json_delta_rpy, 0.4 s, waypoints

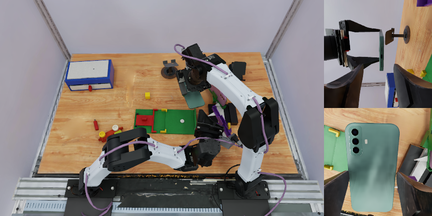R 369 -106 175, 42 13 -90, 29 -96 0, 71. L 249 -141 174, 97 -24 -6, -6 -1 -100, 42. Camera -196 -4 958, 52 2 -85, 1 -100 -2

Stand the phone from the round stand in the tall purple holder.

{"right": {"rotation": {"roll": 0.1, "pitch": 0.1, "yaw": 0.1}, "grip": 0.33}, "left": {"position": {"x": 9.3, "y": -8.3, "z": -3.1}, "rotation": {"roll": -0.6, "pitch": -0.5, "yaw": 0.5}}}
